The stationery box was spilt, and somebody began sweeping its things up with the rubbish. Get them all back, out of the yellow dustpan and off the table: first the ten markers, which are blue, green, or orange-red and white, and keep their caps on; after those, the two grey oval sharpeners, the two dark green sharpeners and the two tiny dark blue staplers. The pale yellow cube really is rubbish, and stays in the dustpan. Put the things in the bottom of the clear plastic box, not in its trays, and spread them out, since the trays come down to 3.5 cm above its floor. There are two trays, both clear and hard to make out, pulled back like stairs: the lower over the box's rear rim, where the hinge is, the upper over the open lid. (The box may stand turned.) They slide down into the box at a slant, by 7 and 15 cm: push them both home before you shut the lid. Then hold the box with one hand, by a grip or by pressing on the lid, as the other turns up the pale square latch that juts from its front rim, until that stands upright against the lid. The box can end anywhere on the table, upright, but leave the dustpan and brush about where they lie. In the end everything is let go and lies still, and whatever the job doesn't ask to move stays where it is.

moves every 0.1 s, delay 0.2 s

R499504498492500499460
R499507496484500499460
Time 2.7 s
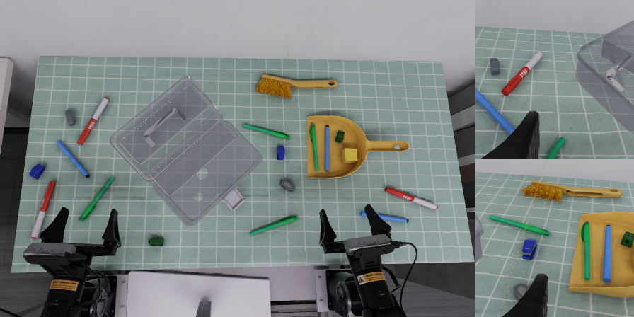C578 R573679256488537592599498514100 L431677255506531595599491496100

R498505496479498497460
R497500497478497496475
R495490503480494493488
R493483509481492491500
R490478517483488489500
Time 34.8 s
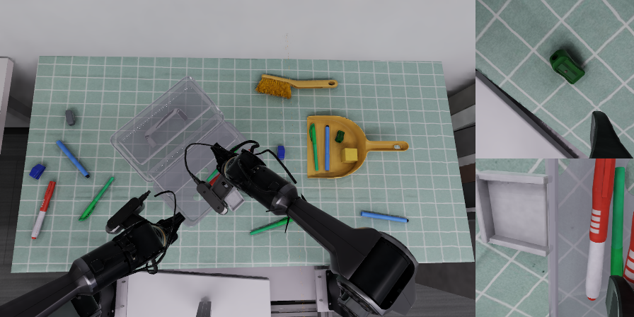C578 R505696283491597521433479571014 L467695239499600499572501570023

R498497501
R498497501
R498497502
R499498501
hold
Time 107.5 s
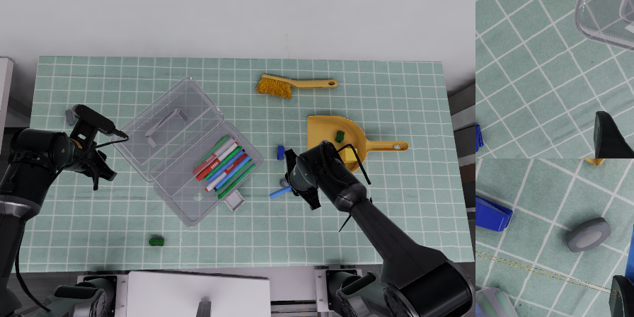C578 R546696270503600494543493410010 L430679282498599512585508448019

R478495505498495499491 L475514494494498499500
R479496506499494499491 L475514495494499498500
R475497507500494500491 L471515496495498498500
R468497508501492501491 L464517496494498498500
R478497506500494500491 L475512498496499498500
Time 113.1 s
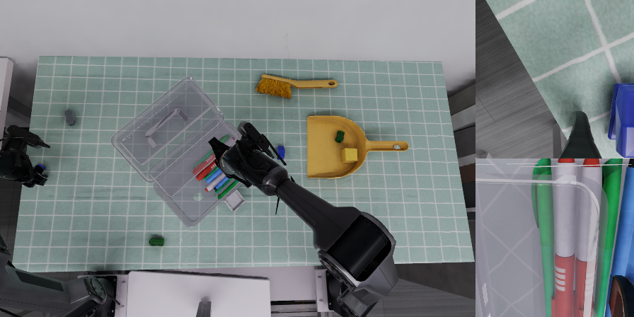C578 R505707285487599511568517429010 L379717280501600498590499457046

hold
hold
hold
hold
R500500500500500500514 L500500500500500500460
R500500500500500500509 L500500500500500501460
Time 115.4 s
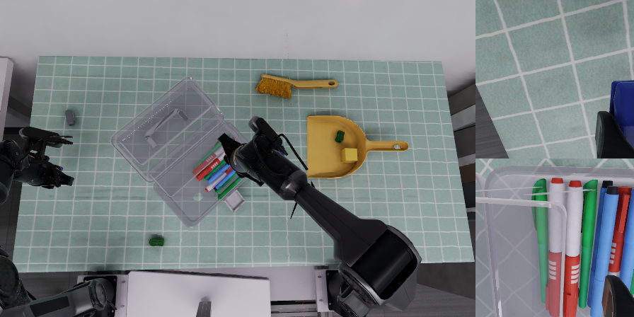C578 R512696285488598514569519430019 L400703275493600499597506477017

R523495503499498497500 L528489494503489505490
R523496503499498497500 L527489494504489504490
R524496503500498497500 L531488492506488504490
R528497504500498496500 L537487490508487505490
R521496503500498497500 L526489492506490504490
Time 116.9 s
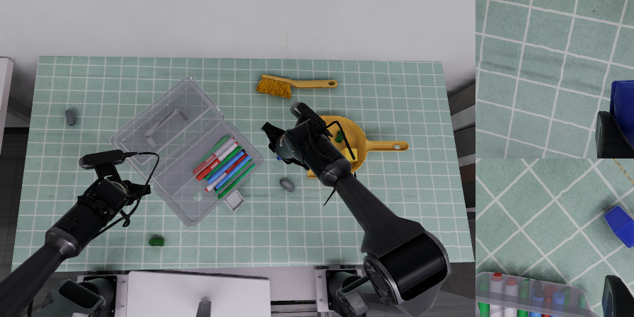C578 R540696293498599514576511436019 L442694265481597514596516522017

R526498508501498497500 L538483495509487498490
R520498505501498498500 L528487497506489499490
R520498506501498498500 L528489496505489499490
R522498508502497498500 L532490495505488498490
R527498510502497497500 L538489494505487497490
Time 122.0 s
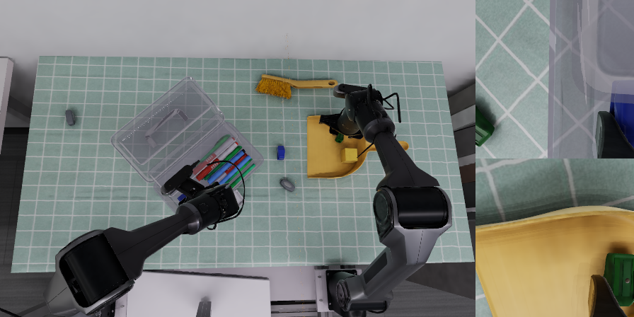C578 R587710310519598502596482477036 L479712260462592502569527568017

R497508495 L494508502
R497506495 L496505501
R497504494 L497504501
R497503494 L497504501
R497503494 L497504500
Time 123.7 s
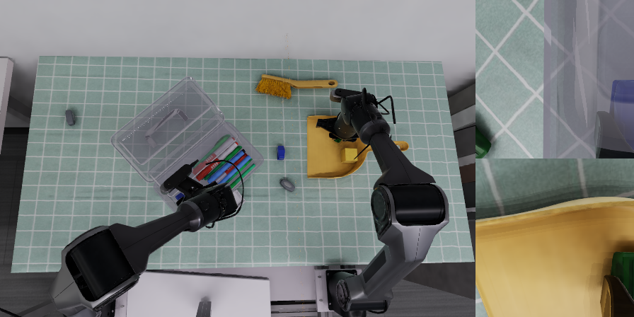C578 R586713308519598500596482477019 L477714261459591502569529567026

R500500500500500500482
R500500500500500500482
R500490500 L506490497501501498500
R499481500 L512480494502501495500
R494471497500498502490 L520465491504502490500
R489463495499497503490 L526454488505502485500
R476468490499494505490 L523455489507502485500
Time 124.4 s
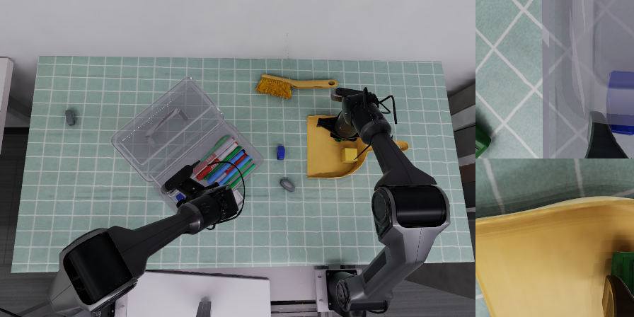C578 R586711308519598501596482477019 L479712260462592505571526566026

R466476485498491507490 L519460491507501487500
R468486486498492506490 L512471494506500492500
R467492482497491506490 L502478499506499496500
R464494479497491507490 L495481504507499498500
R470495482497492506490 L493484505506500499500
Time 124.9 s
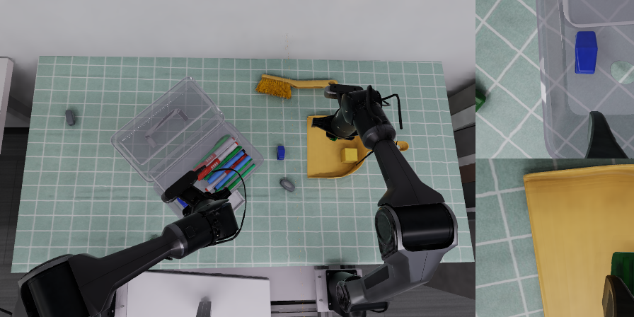C578 R577700305513599502598487487019 L487698257477596514576508564026

R470495483497493506490 L484481510506502499500
R470495483498492506490 L476477516505503498500
R469494481498492507490 L469474521505504497500
R478495486498494505490 L478481517504504498500
R477495487498494505490 L478484517503504499500
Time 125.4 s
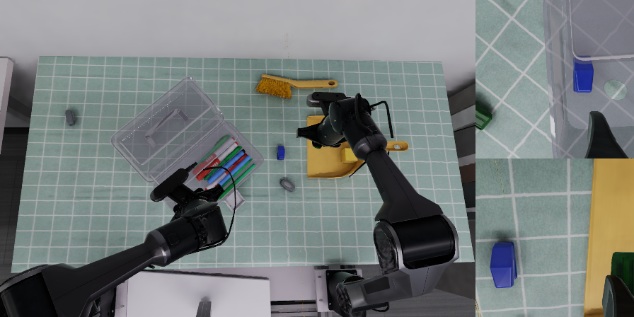C578 R566698299506600501600494498019 L481692261479595522577502564026

R474495485498494506490 L475484520502505500500
R470495482498492506490 L469481524502506500500
R477496486498494505490 L478485518501504500500
R476495486499494505490 L478486518501505500500
R474495485499494506490 L474486520501505500500
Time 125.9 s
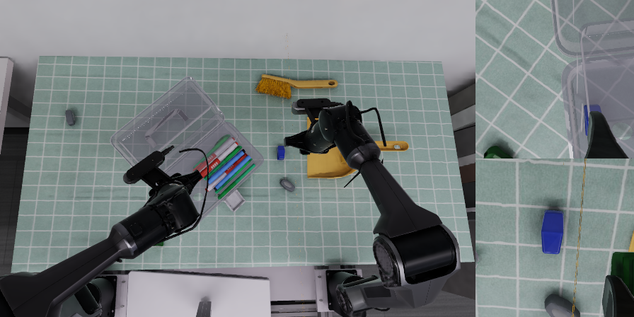C578 R556696294499600501600501508019 L470686269480595525580501559026

R470494483499492507490 L469483524501506500500
R477496487499494505490 L478486517501504500500
R477495487499494505490 L478488518500505500500
R474495486499493506490 L475488521500505499500
R470494483500492507490 L470486526499505499500
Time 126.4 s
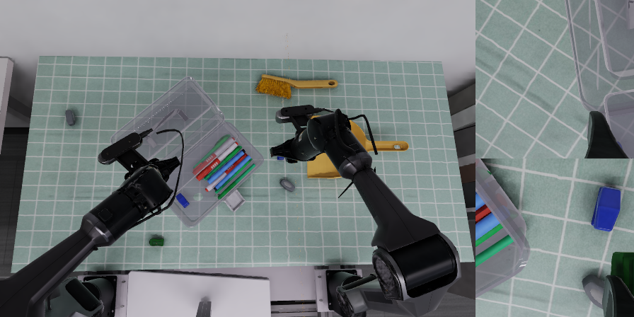C578 R546695289493600500598507518019 L457683276478594524584506554026

R477495487500494505490 L481488520500504498500
R476496488500494505490 L481490520499504497500
R473496488501494506490 L477492522498505497500
R469496486501493507490 L471493527497505497500
R476497490501494506490 L481495520498504498500
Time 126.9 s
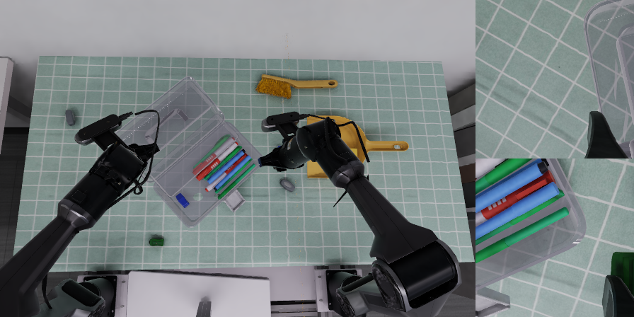C578 R537693284487599498596513527019 L445680284478595522587509549026

R475497490502494506490 L481499520498505498500
R472498489502493507490 L478501523498505497500
R468497487502492507490 L472502528497506496500
R476497490501495506490 L481500521498504497500
R476497490502495506490 L482503521498504496500
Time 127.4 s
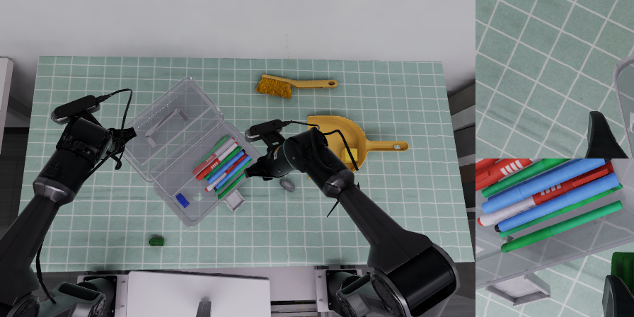C578 R526693279480598498591519536019 L432681292480597517589511543026

R473498488502494507490 L479508523498504496500
R468498486503492507490 L473511526497505495500
R475497490502494506490 L482507520498504496500
R475497490502495506490 L482508521499504496500
R473497489502494507490 L480510523499504495500
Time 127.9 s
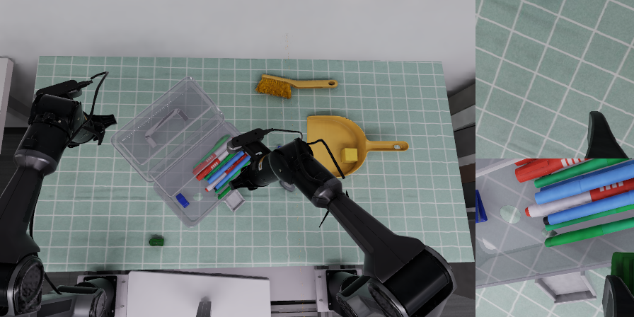C578 R517693274475597498587523544019 L422685298483598511592511538026

R468497487503493508490 L474514526498505495500
R476498490502495506490 L481509520499504496500
R476499490502495506490 L481509520500504496500
R473500488502494506490 L479510522501504495500
R471501487502493506490 L476512524501505495500
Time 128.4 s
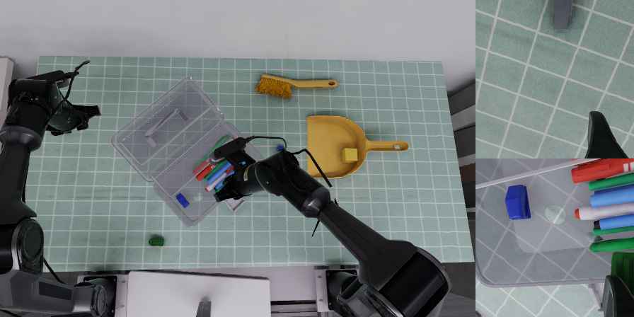C578 R507692269468595498580528553019 L412692306488599506594509532026

R476502490501495505490 L481509519501503496500
R480503492501496505490 L484507518502503496500
R481504494501496504490 L487504517503503496500
R482504494502497504490 L488504516503503497500
R484504494501497503490 L489503514502502497500
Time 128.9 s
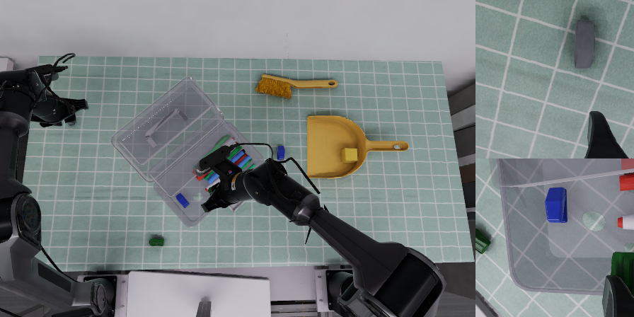C578 R499692265463593498574531559019 L404697311493600505596505528026

R487503495501498503490 L491501513503501497500
R489504496500498503490 L493500511503501498500
R490503497500498503490 L495499509502501498500
R491504497 L495498510502501498500
R491504497 L495498510502500498500
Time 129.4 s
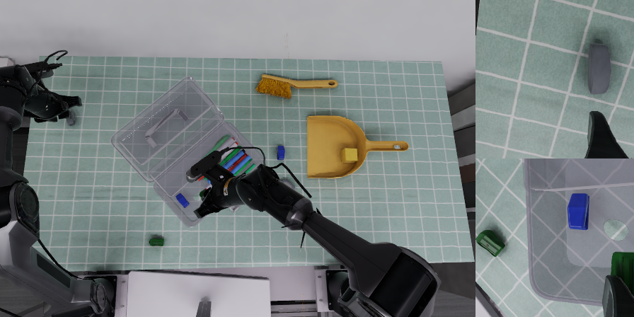C578 R494693263459591498570533563019 L399701315495600506597503524026

R491504497500499502490 L495499509502500497500
R493503498 L497498507502500498500
R494502499 L500496505
R496502499 L501495504
R497503500 L501494503
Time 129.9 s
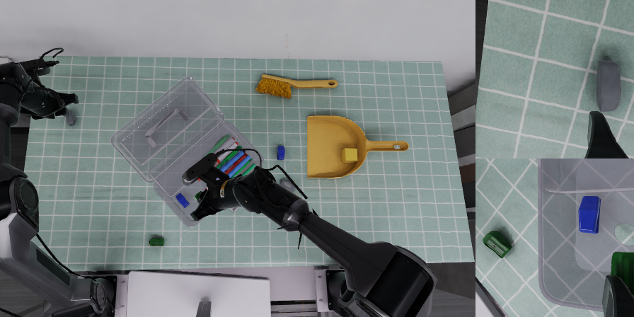C578 R492693262458591498569533564019 L396702317496600507597502524026

R497503500 L502494503
R497502500 L502495504
R498502500 L502495503
L501496502
L500498500
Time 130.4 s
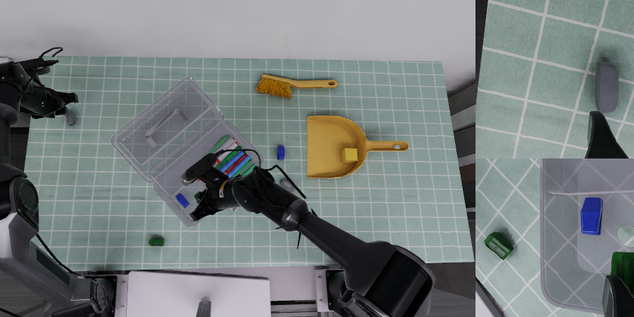C578 R492694262458591498569534564019 L397702318497600508597502524026

hold
hold
hold
R499501498506500495490 L500507500500500500520
R497501496512500491490 L500515501499500499520
R496500496516501487490 L500521500499500499510
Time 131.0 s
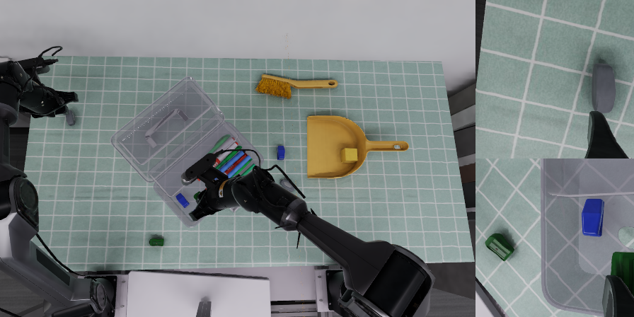C578 R491694262458591498569533565019 L397701318497600508597501524036

R496498499518502487490 L500528500
R495495501519502488490 L500530500
R496495502519503488490 L501531500499500500500
R496500504515503489490 L500530500
R497503507511503492490 L500530500
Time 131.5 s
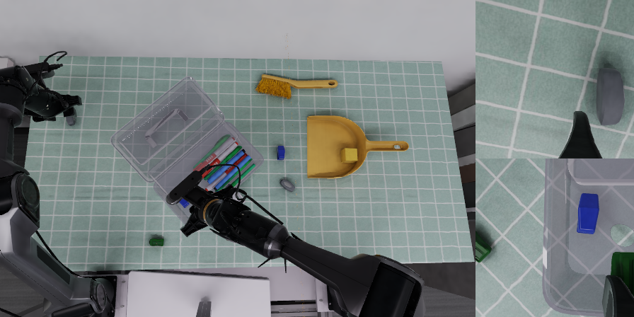C578 R489695259475595520571504571019 L397709318498600507597500524045

R494509511506502495490 L500522500
R493513514504502497490 L500514500
R490515515502502499490 L500508500
R489514515 L500507500
R488511516502502502490 L500507499
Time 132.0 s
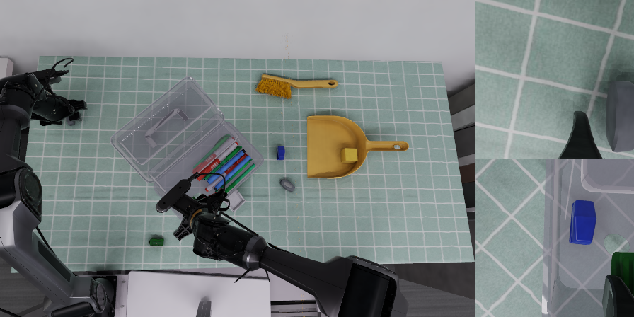C578 R487701260484595528571491570019 L397715318498600506597500524045

R492504514502502502490 L500507499
R493502513502502502490 L501506499
R494501513502502502490 L500504499
R493502513502502502490
R494502512502502501490
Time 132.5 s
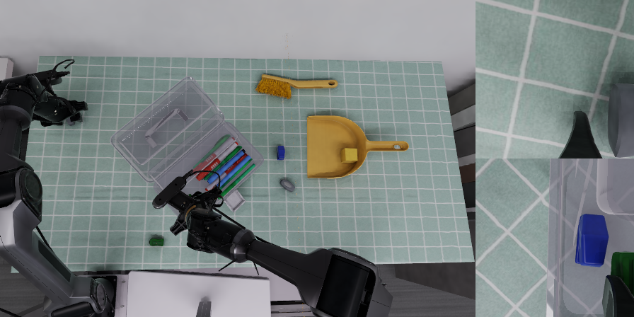C578 R485707262484595528571492570019 L397717318498600506597500524045

R494502512
R494501512502501502490
R495502512
R497502510
R499502508
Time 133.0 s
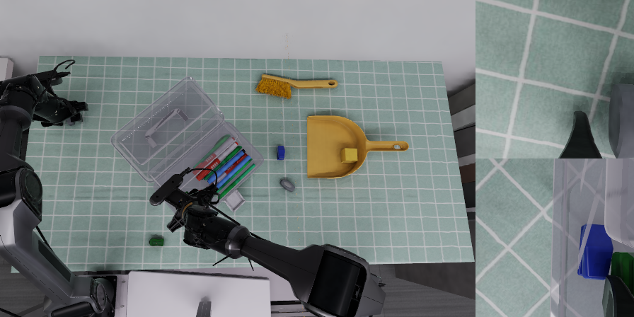C578 R482708264482594528571493570019 L397717318498600506597500524045

R501502507
R501502507
R501502507
R501502507
R502502506
R502502504
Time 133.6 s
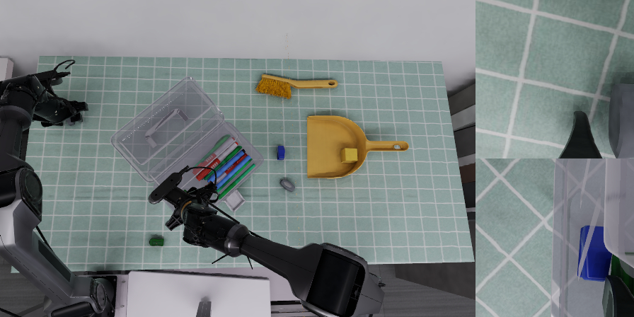C578 R481708265481594529571493570019 L397717318498600506597500524045

R502502502
R501502500
hold
hold
hold
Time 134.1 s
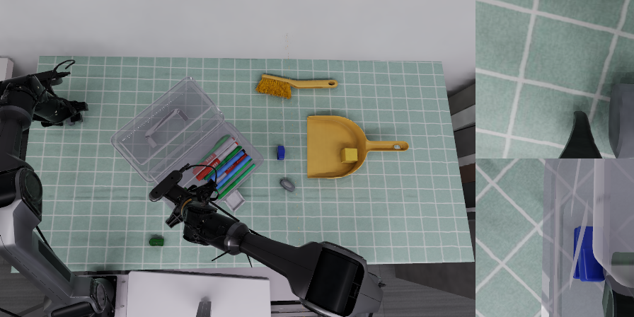C578 R482708266481594530572492569019 L397717318498600506597500524045

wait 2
R501501500500500499517 L500500500499500500460
R501501499500500499517 L500500500499500500460
R501501499500500499513 L500499500500500500469
R499494500 L500498501500500500486
R499492500 L500499501500500500486
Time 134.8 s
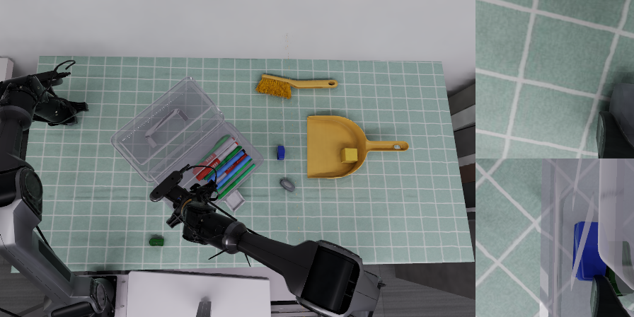C578 R482711266484594529572491569034 L397717317498600506597500524015

R499492500 L500498500500500500486
R499493500
R502487497 L500486501
R506483494 L501473501
R509482492 L504461498
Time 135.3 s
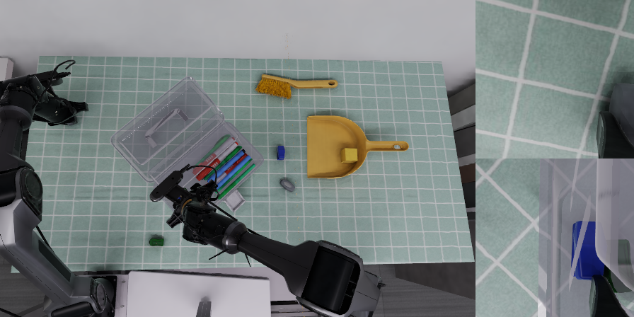C578 R482709266483594530572491569034 L397717318498600506597500524015

R510485490 L506452497503499501490
R510487489 L508450496504498501490
R512486488499500499500 L517455492504497501490
R514483487498501500500 L524460487503496501490
R516482487 L529464483502496501490
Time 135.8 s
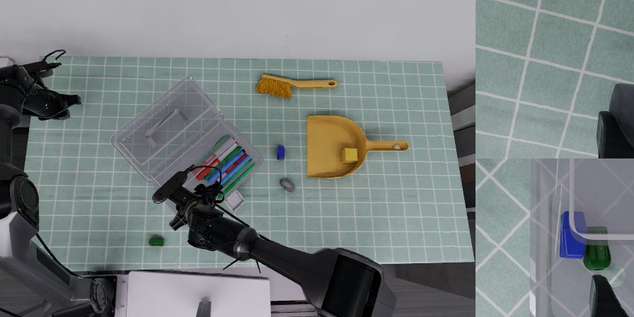C578 R486701265482593531572491569034 L399701317498600509597500526015

R519485493496504500500 L532469480502495501490
R522490499495506500500 L533472479503495501490
R524494504494507499500 L533473478504495501490
R519498504495505499500 L522481484503496501490
R518501506495505499500 L522481484503496501490
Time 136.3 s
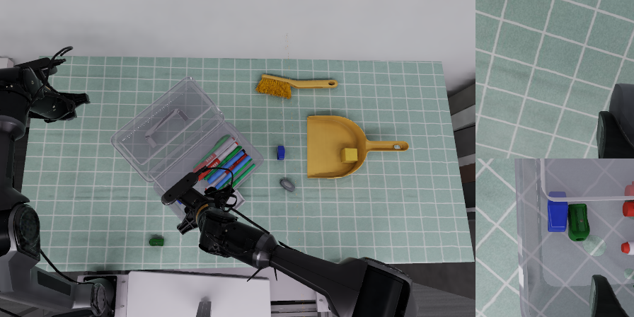C578 R493694263483594529577494564034 L412688310496599512595500531015

R519502508494506500500 L525480483504495501490
R522503511494508500500 L531476479505495500490
R517503508495505500500 L522482485504496500490
R517503508495505499500 L523483484504496500490
R518503509495506499500 L526484481504495500490
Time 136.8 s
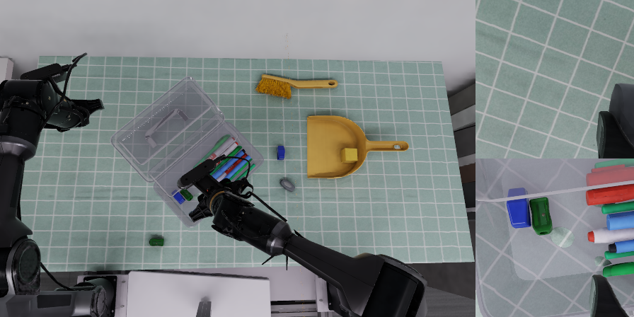C578 R500693267486596525583498556034 L422679305495598518593499536015

R522503511494508500500 L532481477504495500490
R515502507495506500500 L523486483503496500490
R516502507495506500500 L524490482502495499490
R518502508495506500500 L528494479502495499490
R521502512494508500500 L535494475502494499490
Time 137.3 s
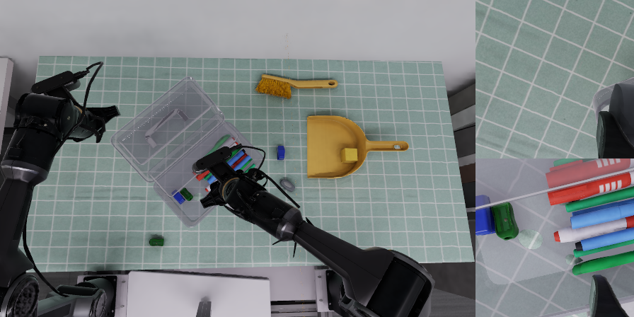C578 R506694271488597521587500549034 L432674299494597522591497541015

R515502508496506500500 L525495481501495500490
R515502507496506500500 L524497482502495499490
R515501509495506500500 L527498479503494499490
R519501512494508500500 L534499475504494498490
R513501509496505500500 L524499483503495498490
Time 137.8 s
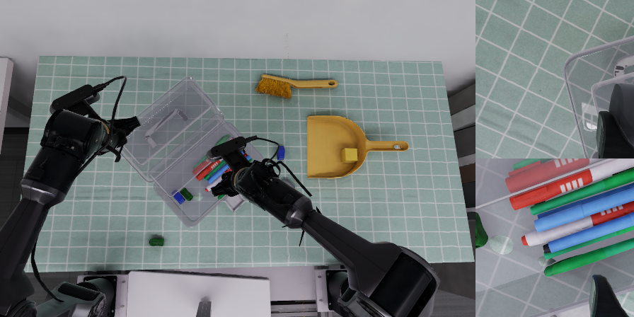C578 R513694276491598517592502540034 L444672292494597523588495546015

R513502509496506500500 L525499484503495498490
R514502511495506500500 L529500482504495498490
R517503514495508500500 L535501477504494497490
R512503510496506500500 L524500483503495497490
R513504509495506499500 L524503484502495498490
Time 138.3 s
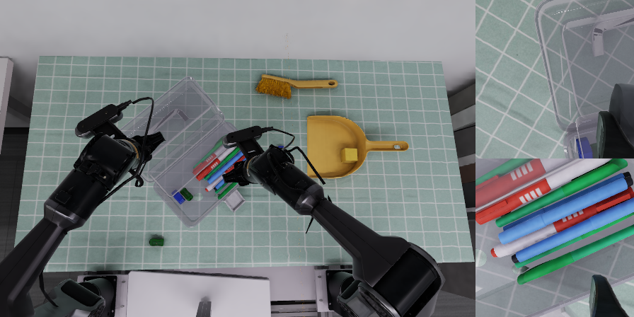C578 R520693280493599513595503530034 L457672284494596526585492552015

R515504511495507499500 L528506482502495498490
R518504514494508499500 L534508478502494498490
R513504510496506500500 L523508484501496499490
R513504510496506500500 L523513485499496500490
R514505511495506500500 L525518483498495501490
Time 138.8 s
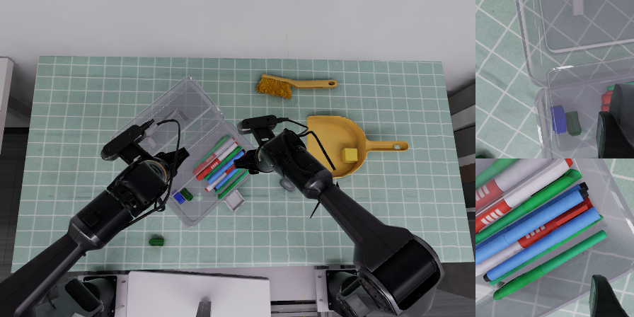C578 R528694286496600509598503518034 L471673276496596528580486558015

R518505513494508499500 L531521479497494501490
R513505509495506499500 L522515485498495501490
R513506509496506499500 L521517486498496502490
R515508511496507499500 L524520486498496502490
R517509513495508499500 L527523484498495502490
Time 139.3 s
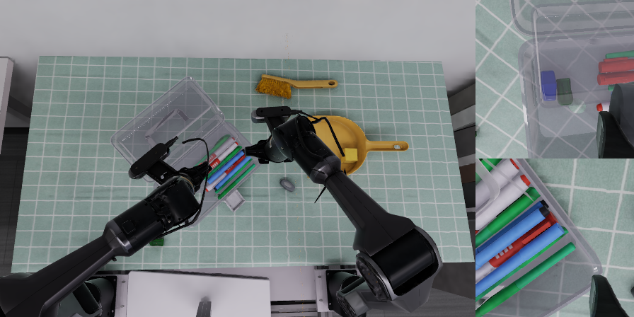C578 R534694290498600505600502509034 L480680270494597525577489563015

R513507510496507500500 L521518488499496501490
R510507508496506500500 L515518492499497502490
R509508507497505500500 L512518495499498503490
R508508507497505500500 L510519496498498503490
R507507506497505500500 L509516496498499503490
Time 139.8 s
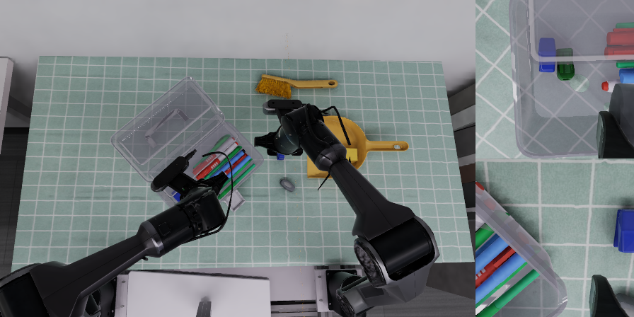C578 R540696294500600501600500501035 L488688265489597520574495567015

R505506505497505500500 L508513497
R504506504497504501500 L507511497499499501490
R503505503498503501500 L507510497
R503505503498503501500 L507509497499499501490
R503505503498503500500 L507509496
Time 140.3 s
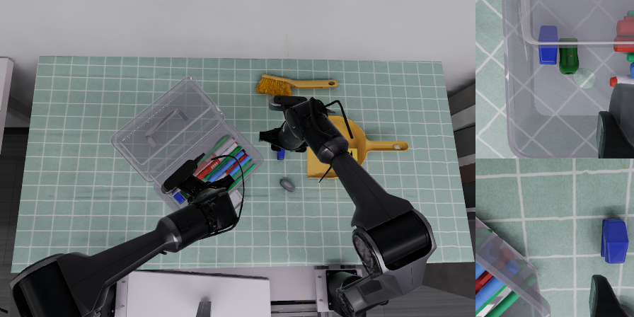C578 R543698296501600499600499496035 L490694264484597518573500569015

R503505503498503500500 L507509496499499501490
R502505502498502501500 L505507496
R500504502 L504504497
R499503501 L503502497
R499503501 L503501498
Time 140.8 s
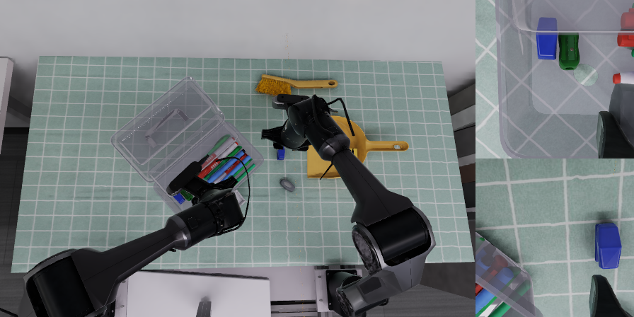C578 R544699297502600498600498494035 L492696263482597517572501569015

R499503500 L503501498
R499503500 L502501498
R499503500 L502501498
R499502500 L501501498
hold
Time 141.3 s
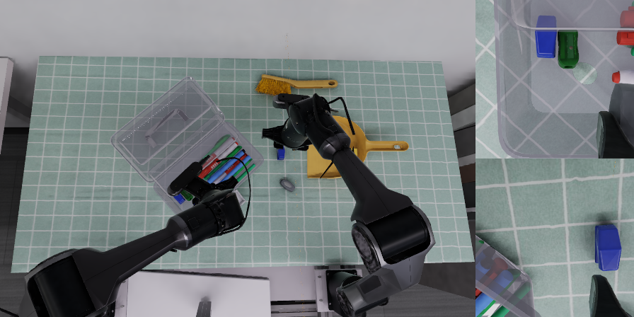C578 R544699297501600497600499492035 L492696263482597517572501569015

hold
hold
hold
R499511500500495500511 L498511505
R499522500500491500511 L495521509
R498528499500489500506 L491527512
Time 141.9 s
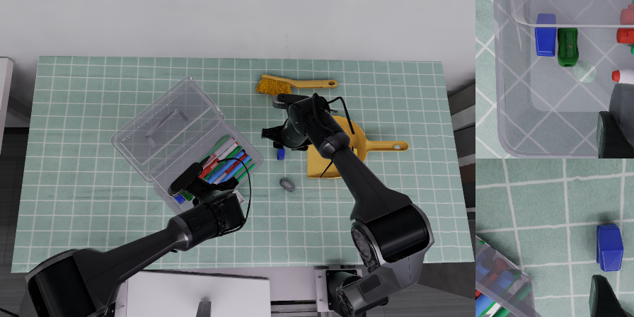C578 R544700297501600497600499494040 L492697263483597517572501569015

R498529499500490500500 L489527512
R498525499501492500500 L488522511
R498516499501495500500 L490513508
R497513499501497500500 L491510507
R497512499 L492510507
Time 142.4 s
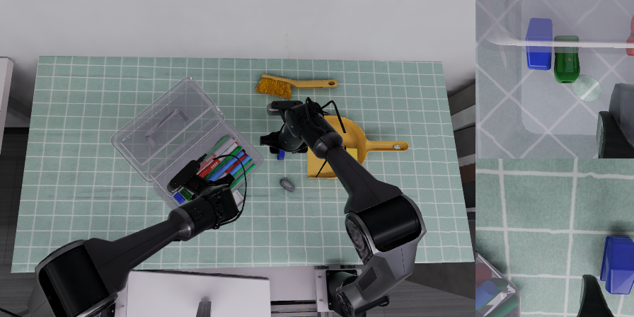C578 R545709297501600495600499505046 L490706266484598515571501570015

R497513499 L491510507
R497513498 L491510507
R497513498501498500500 L491509507
R497512498 L491509507
R498512498 L492509506
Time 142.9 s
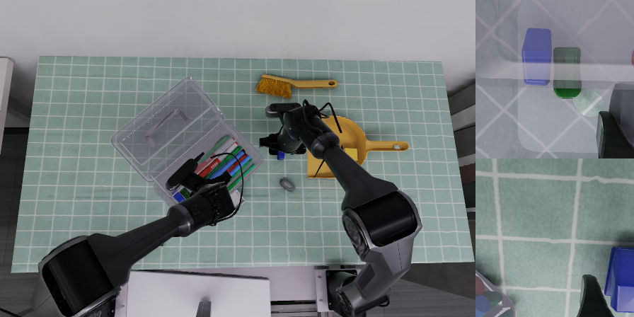C578 R545713297501600495600499505046 L489710268484598516571500570015

R498509498 L493507505
R498506498 L493504504
R497504498 L494502503
R497503498 L494501503
R498503499 L494501503
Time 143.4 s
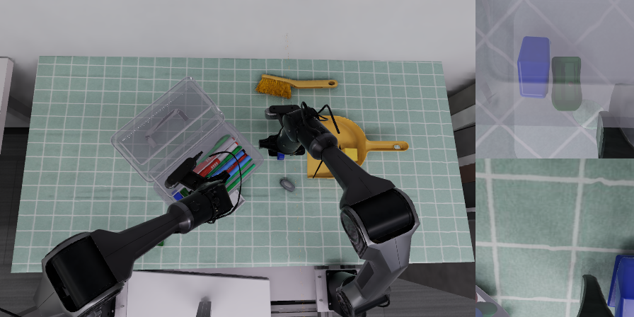C578 R545715297501600496600499506046 L489712268484598516571500571015

L494501503
L495501502
L497501501
hold
hold
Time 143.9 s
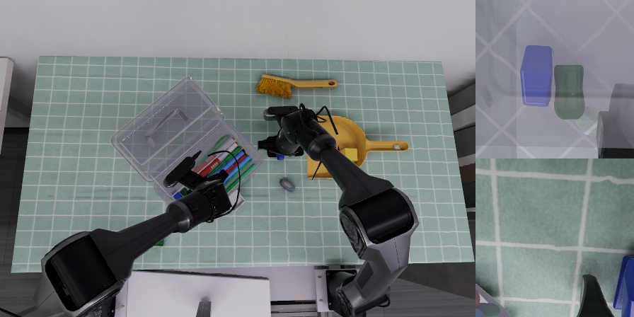C578 R544716297501600496600499507046 L487712269483597516571501570015

hold
hold
R500500500500499500460 L500500500500500500522
R500499500500499500460 L500500500500500500522
R500499500500500500469 L500500500500500500516
R500500500500500500485
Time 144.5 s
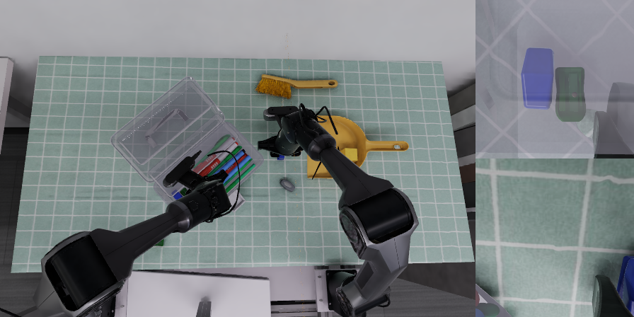C578 R544716297501600496600499507016 L487712269483597516572501570034

R500500500500500500485
R500500500500500500485
hold
R500500500 L504489495
R500499500 L509478490
R500486499 L511463481499499499500
R499473499 L514450475499498497500
R495461496500498501490 L500459470498494493500
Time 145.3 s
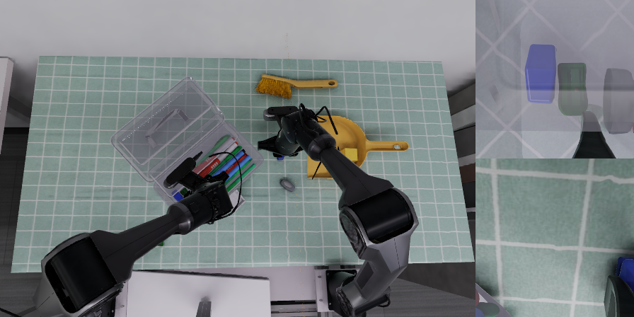C578 R544716297501600496600499507016 L488708267482597517573502569036

R490453495500497501490 L486473468496491490500
R487451494500496502490 L476485468495488489500
R480457489500494503490 L475493471495486489500
R473462484500492505490 L478496475496485489500
R468466480500491506490 L481497478497484489500
